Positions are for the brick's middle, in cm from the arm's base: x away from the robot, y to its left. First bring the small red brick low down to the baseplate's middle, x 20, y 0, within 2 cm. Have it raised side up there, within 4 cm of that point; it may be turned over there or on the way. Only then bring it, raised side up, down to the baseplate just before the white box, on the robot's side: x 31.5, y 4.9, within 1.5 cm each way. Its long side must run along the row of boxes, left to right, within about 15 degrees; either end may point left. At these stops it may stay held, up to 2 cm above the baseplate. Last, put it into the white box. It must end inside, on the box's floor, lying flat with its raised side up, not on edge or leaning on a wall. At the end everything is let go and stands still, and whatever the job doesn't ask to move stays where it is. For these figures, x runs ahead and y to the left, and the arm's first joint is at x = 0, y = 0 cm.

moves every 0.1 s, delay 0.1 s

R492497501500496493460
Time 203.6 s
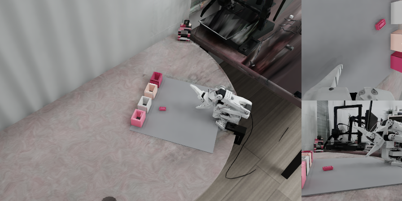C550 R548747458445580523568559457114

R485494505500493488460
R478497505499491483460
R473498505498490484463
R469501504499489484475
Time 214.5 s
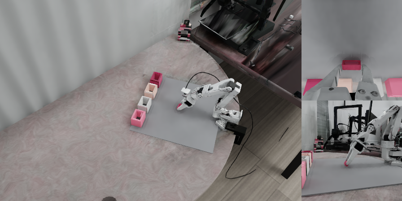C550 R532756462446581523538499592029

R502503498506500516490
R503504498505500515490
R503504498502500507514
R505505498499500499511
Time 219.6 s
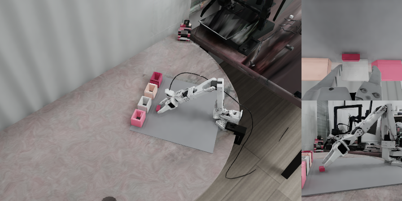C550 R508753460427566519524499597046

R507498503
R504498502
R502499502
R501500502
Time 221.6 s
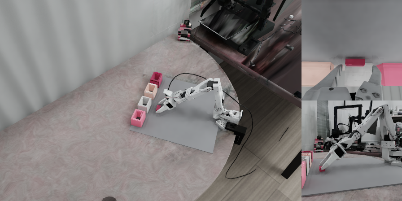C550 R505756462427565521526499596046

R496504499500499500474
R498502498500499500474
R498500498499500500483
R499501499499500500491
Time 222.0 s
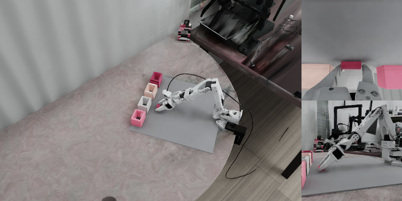C550 R504757462427565521526499596030

R499501499500500500491
R499501499500500500491
hold
hold
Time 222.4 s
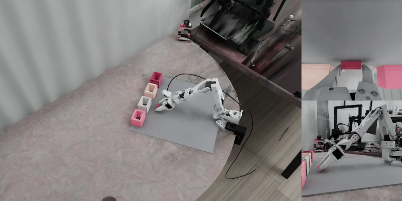C550 R504757462427565521526499596030

hold
hold
R497497496499499500490
R495493494
R495495494498499500490
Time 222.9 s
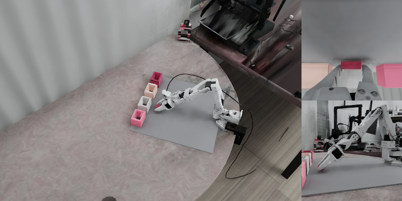C550 R503757462426565520526500597030

R495498494
R495501494499499500490
R496502494499499500490
R498502496
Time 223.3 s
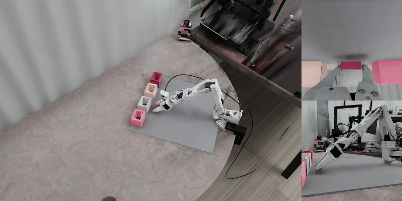C550 R501756460425564518525503597030

R499501498
hold
hold
hold
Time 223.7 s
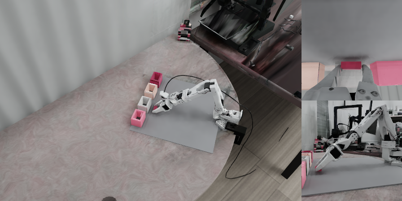C550 R501756459425564517524503597030

R500486501
R499472501
R487457507502501504490
R478451512503501507490
R479473513503501505490
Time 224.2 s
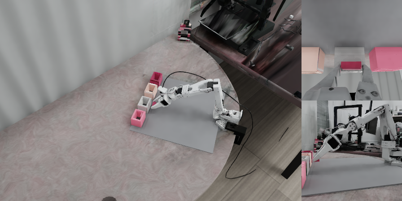C550 R498746459426565517525503597030

R484495510503501503490
R490509509
R492506509
R493504508502501500490
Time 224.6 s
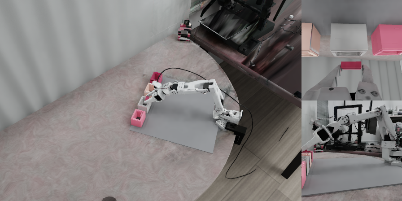C550 R490741461422560518525503597030

R497504506
R499505505
R498505505
R498507505
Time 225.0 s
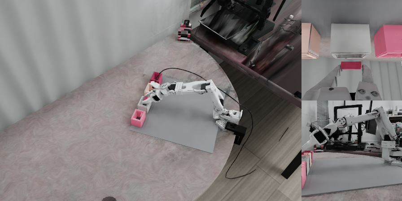C550 R489743462422560519525502597030

R497506505502500501490
R498504505
R500502503
R501500503
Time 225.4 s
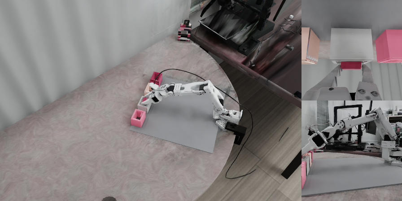C550 R488745463422560519525502597030

R501499504
R501500503
R501500503
R500499503
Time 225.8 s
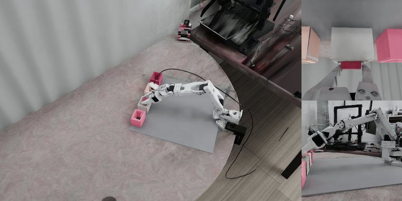C550 R488745463422559519525501597030

hold
hold
hold
hold
R500500500500500500514
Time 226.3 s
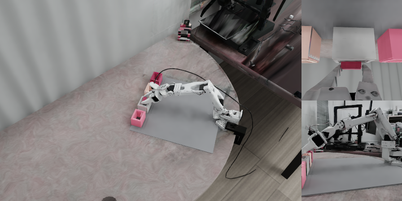C550 R488745464422559520525501597030

R500500500500500500511
R500500500500500500507
hold
hold
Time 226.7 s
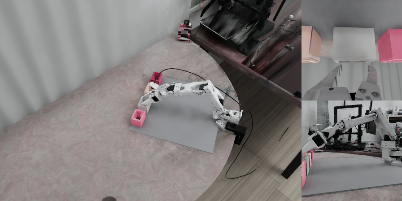C550 R488745464422559520525501597040

hold
R504494499
R508489498
R516482496
R523479495
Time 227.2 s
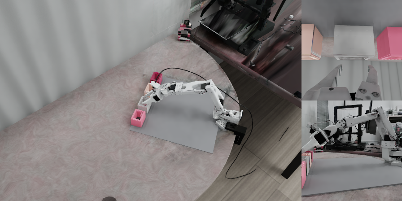C550 R490742463422559520525501597040

R526477495
R527478494
R516487497
R505495499
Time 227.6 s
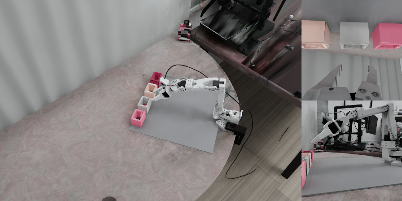C550 R499734461421558520525500597040

hold
hold
hold
hold
hold
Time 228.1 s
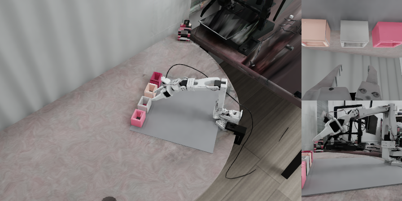C550 R500734461421558520525500597040

hold
hold
hold
hold
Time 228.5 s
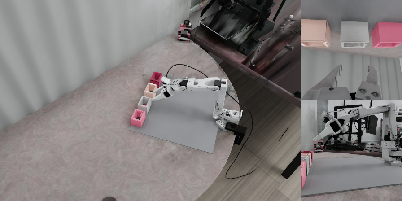C550 R500734461422559520525500597040

hold
hold
hold
hold
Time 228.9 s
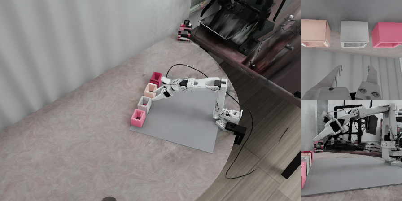C550 R500734461422559520525500597040

hold
hold
hold
hold
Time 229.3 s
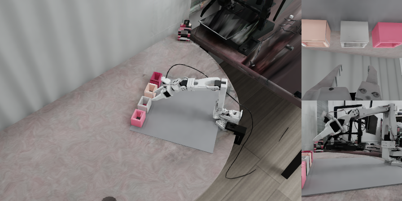C550 R500734461422559520525500597040

done
